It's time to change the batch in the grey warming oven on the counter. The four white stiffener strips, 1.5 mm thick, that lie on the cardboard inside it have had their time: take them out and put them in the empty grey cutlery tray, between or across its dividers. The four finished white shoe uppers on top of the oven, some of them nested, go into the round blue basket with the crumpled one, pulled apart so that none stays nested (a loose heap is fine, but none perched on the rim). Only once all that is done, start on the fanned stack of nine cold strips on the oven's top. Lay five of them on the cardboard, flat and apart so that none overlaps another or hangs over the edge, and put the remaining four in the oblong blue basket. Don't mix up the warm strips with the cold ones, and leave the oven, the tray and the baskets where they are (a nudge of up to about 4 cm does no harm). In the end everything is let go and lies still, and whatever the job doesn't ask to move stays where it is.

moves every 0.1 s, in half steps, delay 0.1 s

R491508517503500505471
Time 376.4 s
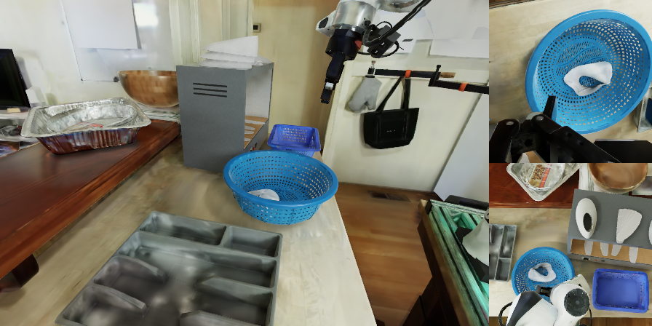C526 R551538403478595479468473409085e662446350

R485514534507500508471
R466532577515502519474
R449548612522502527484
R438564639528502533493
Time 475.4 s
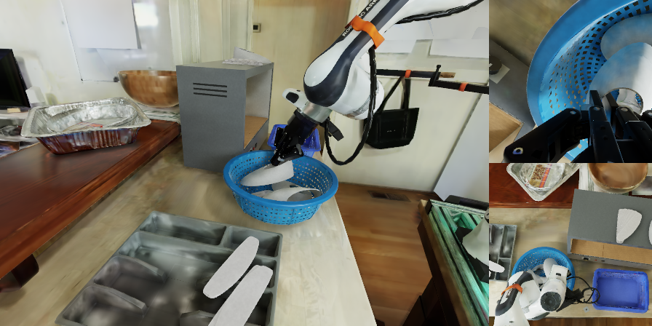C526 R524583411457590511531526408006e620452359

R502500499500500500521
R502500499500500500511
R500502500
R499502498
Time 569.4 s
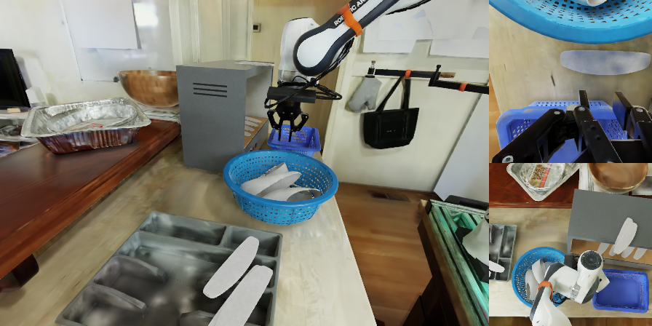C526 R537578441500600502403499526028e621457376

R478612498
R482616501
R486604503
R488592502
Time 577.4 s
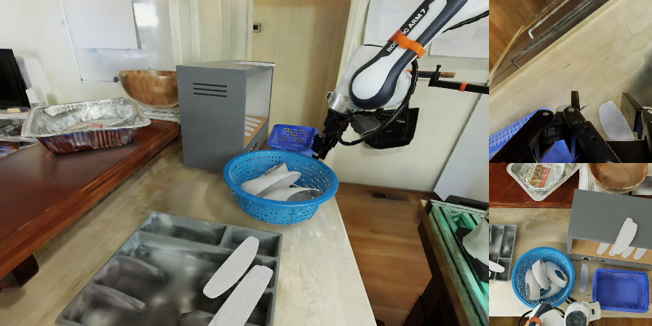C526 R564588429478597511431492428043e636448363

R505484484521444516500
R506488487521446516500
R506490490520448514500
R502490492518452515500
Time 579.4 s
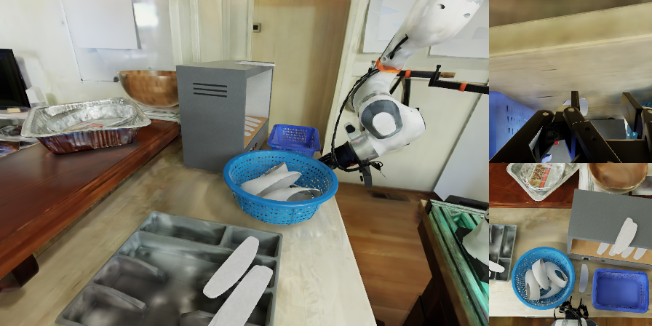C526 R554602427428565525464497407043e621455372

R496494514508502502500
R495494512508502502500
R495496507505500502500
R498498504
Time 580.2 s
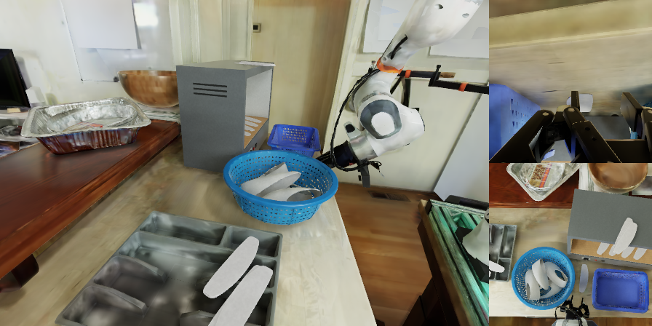C526 R554601429428563528463499407043e621455372

hold
R495502503
R490504506
R488504507
R486506508
R486506508e475510493
R486506508e473510490
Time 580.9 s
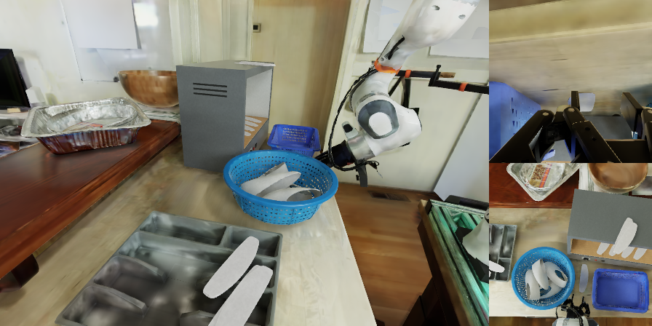C526 R552601430428563528464500407043e619456372

R484506509
R483506507
R484506509494502501500
R485506511494502501500
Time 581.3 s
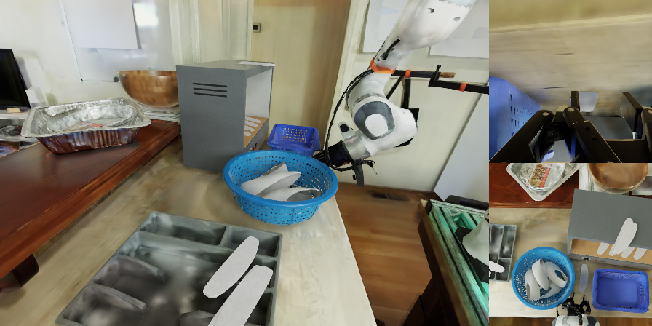C526 R550602431428563528465502406043e616457371

R485504511494502501500e472510488
R486504508494502501500e471510482
R482504505492502502500
R479506503491502500500
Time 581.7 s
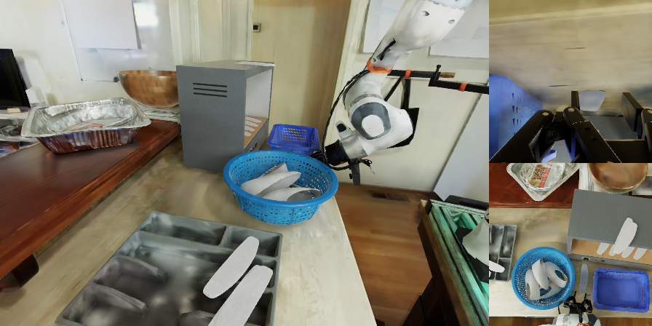C526 R548602434428563529465503406043e614458370

R482506505491502500500
R486506508491502500500
R487504510493502499500e476512486
R487504510493502499500e474512483
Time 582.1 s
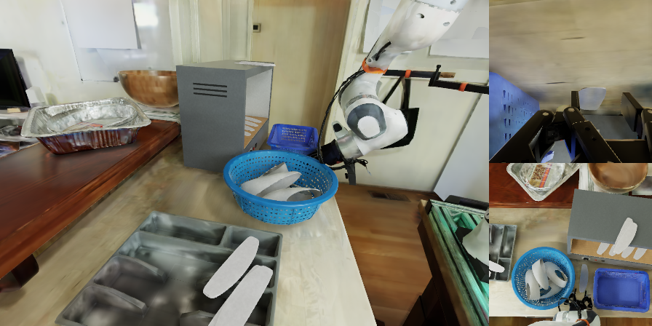C526 R546602435427562529465503406043e611459369

R483504507493502499500
R481508504491500500500
R488508502491500500500
R492510502491500500500
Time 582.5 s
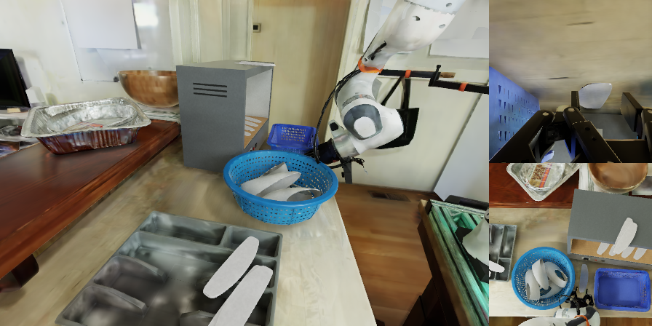C526 R543602436427562529465503406043e608460367

R493508504491502500500e478512485
R492508502491502500500e476512482
R493508499491502500500
R494508497491500500500
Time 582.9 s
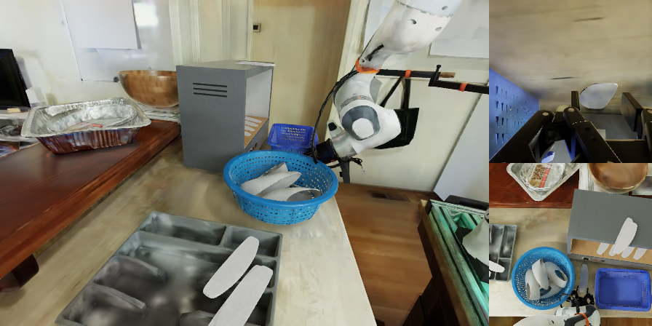C526 R542602437427562529464503407043e606462366

R498508497491500500500
R501506497491500500500
R502504496491502500500
R502504495491502500500
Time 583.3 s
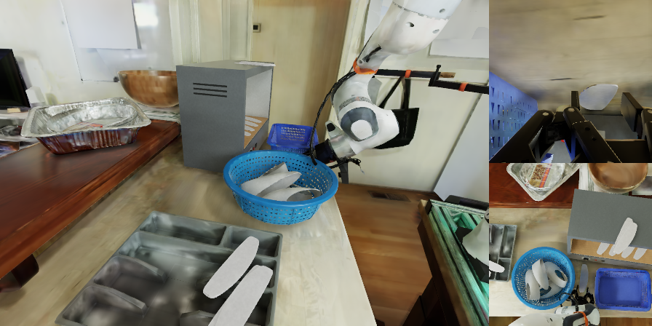C526 R542602437427562529465503406043e605462365

R500504496493502499500
R501502497
hold
hold
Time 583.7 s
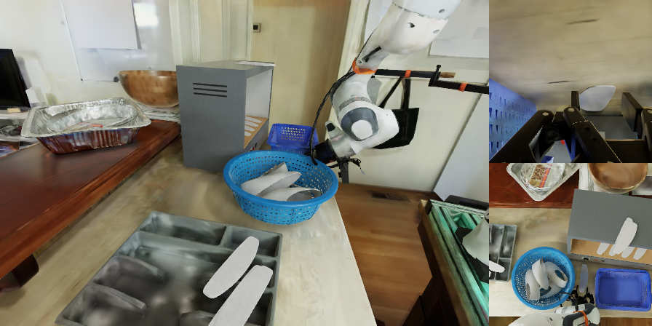C526 R542603437427563527464500407043e605463365

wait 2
R500504500
R498506501
R498506501
R498506501
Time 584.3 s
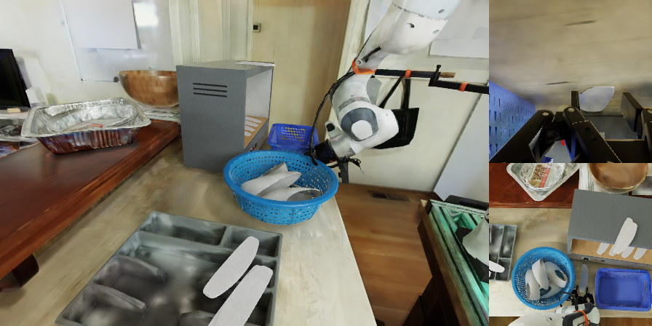C526 R542603437427563527464499407043e604463365

R498504501e489506488
Re489506488
hold
hold
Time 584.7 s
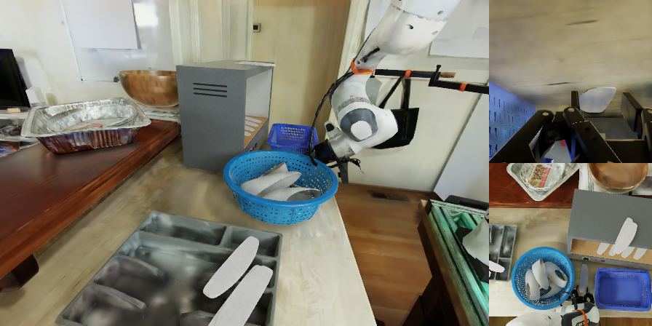C526 R541603437428563527464499407043e603463364

hold
hold
hold
hold
hold
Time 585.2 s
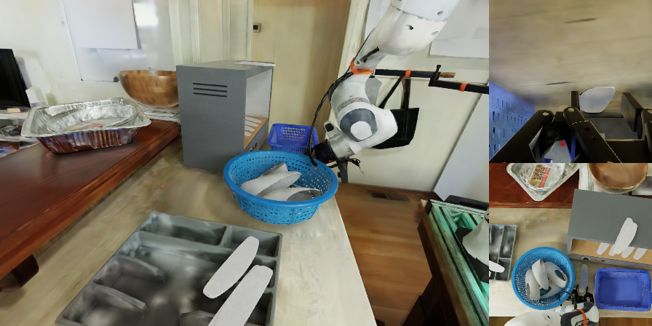C526 R541603437428563527464499407043e603463363

R502504499500500500478
R502504499500500500478
R501504497500500500481
R499506494500500500490
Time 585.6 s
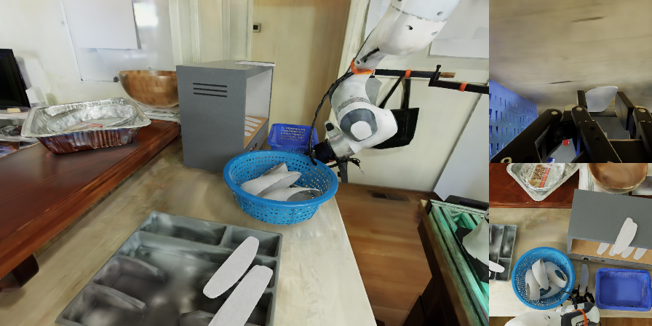C526 R541603438427563528464500407031e603463363

R499506494500500500490
R501506493499500498490
R501506493
R502506495
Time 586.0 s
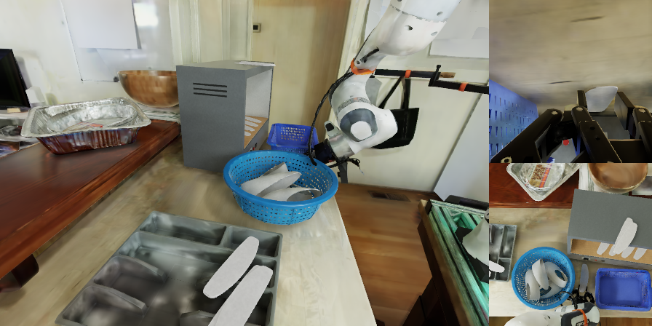C526 R541603438427563528464499407031e603463363

R502506495
R502506495
R502506495
R502506495
R502506495
R502506495
R502506495
R502506495
R501506493
R502506495
R506500490
R513494486
R527494475
R545494465
R560494456e534472483
R572492448e539468480
R576492443
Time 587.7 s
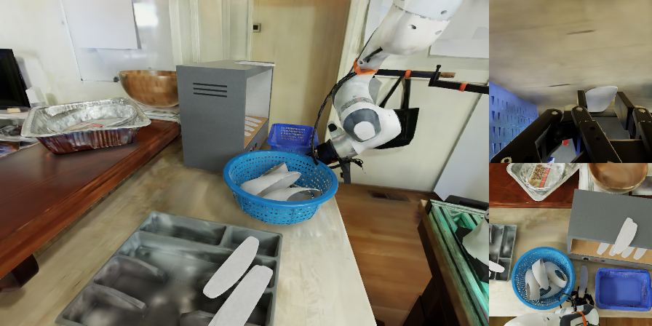C526 R544603436428563528463499407031e604462362

R575492441
R568472450
R562452455
R548402471499500498490e664420510
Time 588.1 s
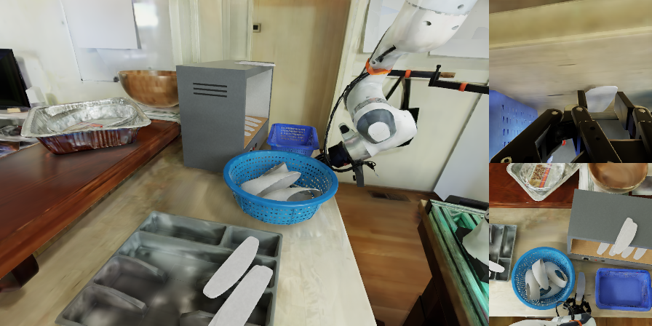C526 R552603431428564528463499407031e609459360

R528352484499500498490e726412526
R509312492499500498490
R502288499
R473296518501504506490e716458527
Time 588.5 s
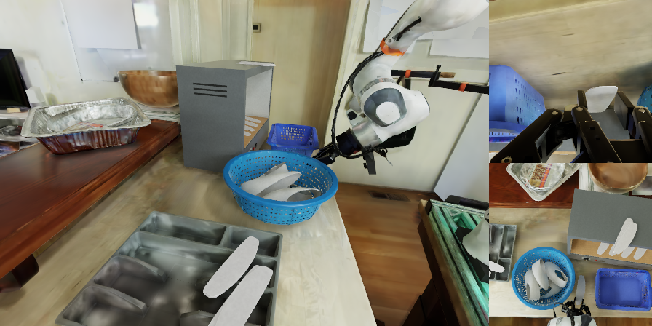C526 R556590430433569528461499408031e625451361

R448320530505510509490e636478512
R409382538505516509490
R377440542506522506490
R366490544507518501490
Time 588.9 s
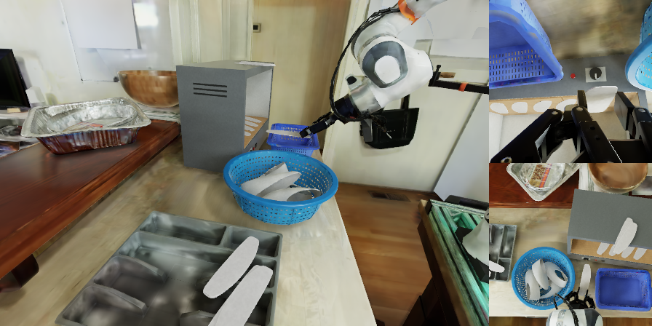C526 R547566435430564533454496411031e642447363

R366522548508514493490
R371540553507506492490
R374542558503498494490
R380540559503492494490
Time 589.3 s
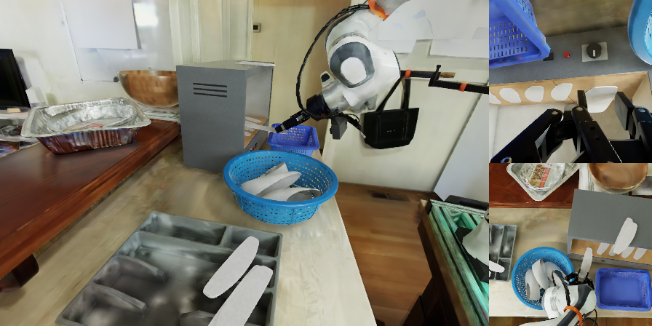C526 R528566439432562538450497413031e623451359

R385534565502490495490
R401526565502492496490
R415518560502494499490
R429510554
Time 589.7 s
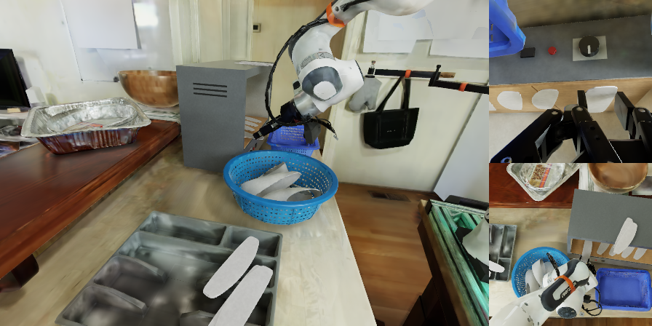C526 R511574444431565534455499411031e605461358

R440504548
R448500546
R453498543
R466492538
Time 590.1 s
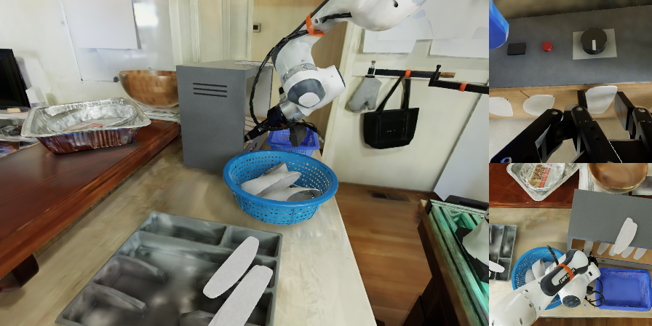C526 R503578448431565533456499410031e598467360

R478492531
R500500500
R500500500
R506498499
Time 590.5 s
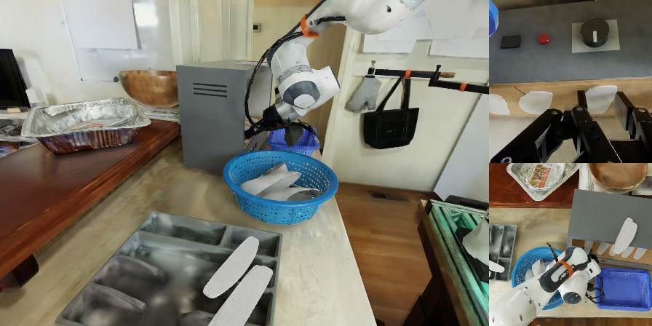C526 R500578449431564533456499410031e596469360

R506498499
R506498499
R506498499
R506498499
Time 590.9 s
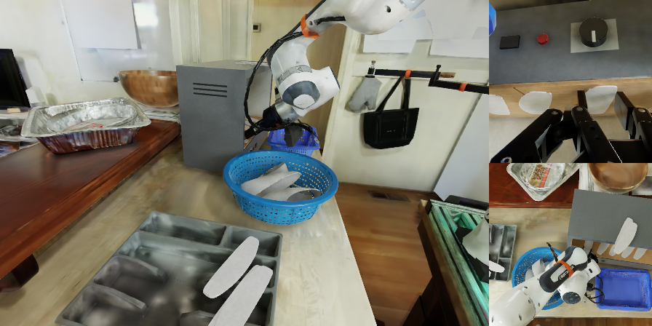C526 R500578449431564533456498410031e595469359

R504494500
R503492501
R497492502
R493492504
R491492505
R492492507
R495492507
R497492506
R499492507
